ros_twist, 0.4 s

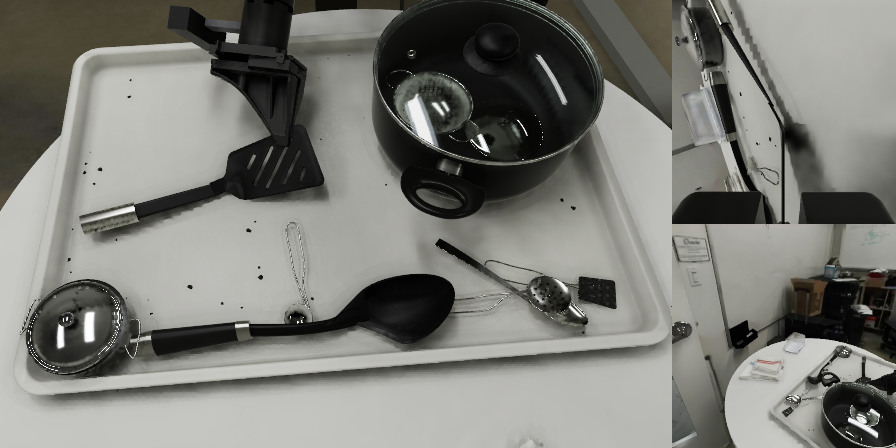R 539 -62 53, 84 -17 -52, -47 24 -85, 1. Camera 901 0 539, -45 0 -89, 0 100 -1

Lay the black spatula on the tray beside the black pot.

twist: {linear: {x: -0.064, y: -0.024, z: 0.038}, angular: {x: 0.13, y: 0.06, z: 0.67}}
gripper: {position: 0.000}
